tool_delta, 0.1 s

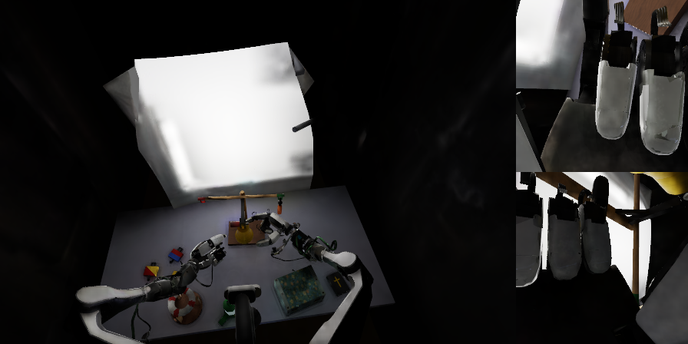R -43 1016 550, -80 -50 -33, 38 1 -93, 87, tips 39 124 69, 40 8 78, 27 72 3, 40 72 -13, 54 69 -27. L -167 975 506, 56 -46 69, 8 86 51, 39, tips 29 -96 68, 27 -31 71, 28 -67 7, 43 -64 -4, 59 -60 -15. Camera 1175, -2 76 65, 100 3 0

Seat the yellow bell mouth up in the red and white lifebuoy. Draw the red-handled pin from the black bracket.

R503502502500500501506t500499500i500501500 L508501511510510511506t500500500i500500500
